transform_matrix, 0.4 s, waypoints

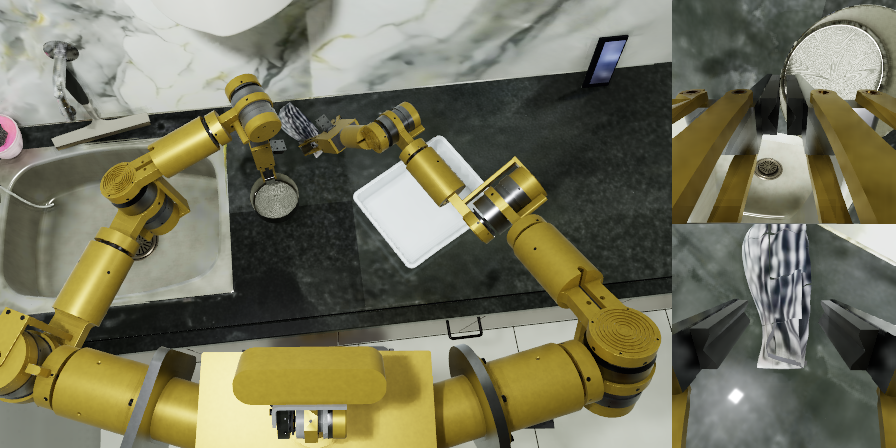R 639 32 34, 44 38 -81, 64 -77 -1, 61. L 484 134 122, -1 0 -100, -95 -30 1, 5. Camera -34 -29 1328, 31 0 -95, -1 -100 -1
right matrix: 0.627 0.641 0.443 0.639 0.517 -0.767 0.379 0.032 0.583 -0.008 -0.812 0.034; gripper: 0.061
left matrix: 0.301 -0.954 -0.013 0.484 -0.954 -0.301 0.002 0.134 -0.006 0.011 -1.000 0.122; gripper: 0.005

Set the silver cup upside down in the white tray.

right matrix: 0.627 0.643 0.440 0.639 0.522 -0.766 0.376 0.031 0.578 -0.006 -0.816 0.034; gripper: 0.072
left matrix: 0.299 -0.954 -0.011 0.484 -0.954 -0.299 -0.001 0.134 -0.002 0.011 -1.000 0.122; gripper: 0.000
